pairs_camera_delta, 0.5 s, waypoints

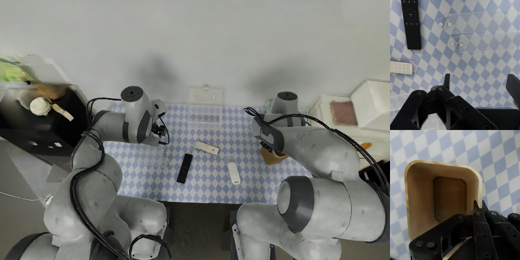R 368 97 1045, 8 65 75, -93 32 -17, 3. L -195 18 981, 0 38 92, -97 -22 9, 75. Camera 1136, 1 -48 -88

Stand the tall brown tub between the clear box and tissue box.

R: position x=-28 y=-73 z=+36 rotation rx=-1.6 ry=-10.7 rz=-20.3 grip=-2 | L: position x=+73 y=+47 z=+92 rotation rx=-14.9 ry=-1.9 rz=+3.3 grip=+1
